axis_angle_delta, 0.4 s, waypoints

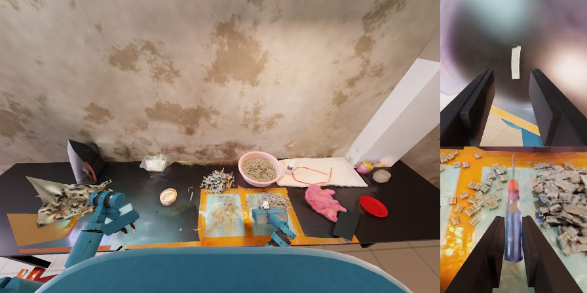R 450 -226 60, 64 2 -76, 5 -100 1, 14. L 361 464 43, 1 0 -100, 60 -80 1, 29. Base. Camera 58 2 857, 76 0 -65, 0 -100 0

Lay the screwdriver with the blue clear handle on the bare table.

right position: 0.0 0.0 0.0; gripper: 0.0
left position: -0.2 -0.4 -0.3; rotation: 0.07 0.31 -0.95 0.7; gripper: 3.0
base: 0.0 0.0 0.0
